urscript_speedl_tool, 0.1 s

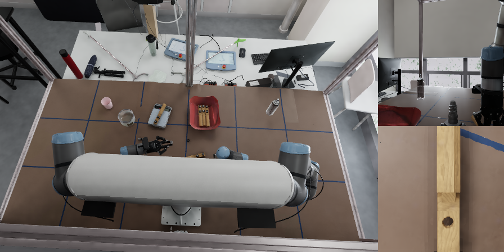R 230 1574 413, 0 100 0, 32 0 -95, 26. L -102 1386 514, 98 0 21, 21 1 -98, 21. Camera 1609, 1 91 42, 100 -2 0

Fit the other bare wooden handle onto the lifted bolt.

speedl(in_tool([-0.037, -0.020, -0.298, 0.00, 0.00, -0.38]), a=5) # right
rq_move(255) # right
speedl(in_tool([0.000, 0.000, 0.000, 0.00, 0.00, 0.00]), a=5) # left
rq_move(255) # left
